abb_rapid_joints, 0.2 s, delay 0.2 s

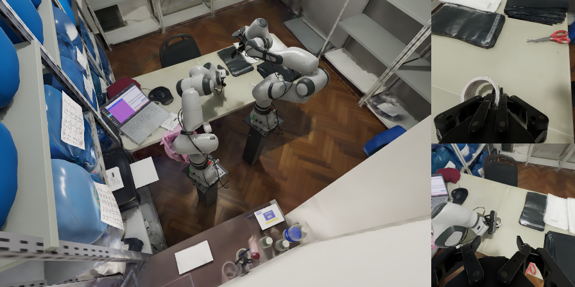R joints -1 -65 -10 -163 -6 126 -7, 344 -373 389, 47 1 -88, 2 -100 -1, 89. L joints -36 48 -21 -95 -14 163 55, 424 -330 56, -1 -49 -87, -100 1 0, 14. Camera -511 654 1440, 35 -34 -87, -69 -72 0
T_ROB_R: MoveAbsJ [-1.1,-64.9,-9.6,-163.2,-5.8,126.1,-6.7], vmax, fine, tool0;
T_ROB_R: g_MoveTo 89.2;
T_ROB_L: MoveAbsJ [-36.3,48.2,-21.0,-95.3,-14.2,163.0,55.2], vmax, fine, tool0;
T_ROB_L: g_MoveTo 14.4;

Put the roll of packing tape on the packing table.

T_ROB_L: MoveAbsJ [-37.4,51.5,-20.8,-93.3,-13.8,164.6,55.1], vmax, fine, tool0;
T_ROB_L: g_MoveTo 0.4;
